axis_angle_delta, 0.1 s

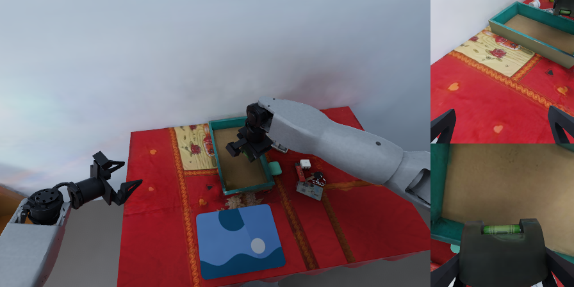R 547 -124 119, 0 0 -100, 90 43 0, 62. L 478 278 188, 55 -67 -50, -77 -63 1, 90. Base. Head -8 56. Camera 171 53 775, 54 -7 -84, -13 -99 -1

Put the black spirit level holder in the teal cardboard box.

right position: -3.9 3.6 -2.3; rotation: -0.24 0.92 0.32 2.2; gripper: 4.8
left position: 0.0 0.0 0.0; gripper: 8.9
base: 0.0 0.0 0.0
